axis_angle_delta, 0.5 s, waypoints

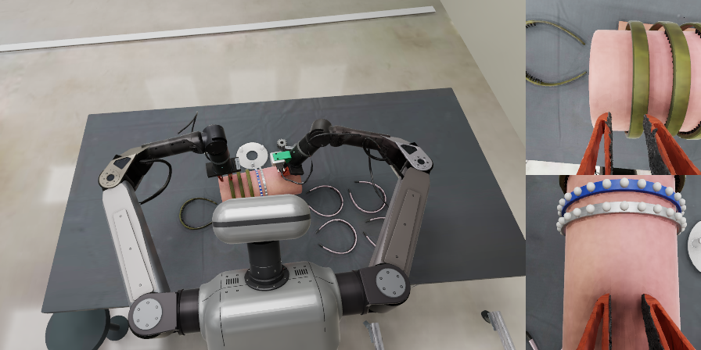R 453 -98 213, -3 48 -87, 99 11 2, 21. L 434 103 234, 0 -3 -100, 10 -99 3, 22. Camera -95 10 1200, 48 -3 -88, -10 -99 -2

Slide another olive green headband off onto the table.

right position: -0.2 -0.2 -0.8; rotation: -0.52 0.85 0.08 1.0; gripper: 2.2
left position: 0.1 -1.0 -0.4; rotation: 0.87 0.29 0.40 1.5
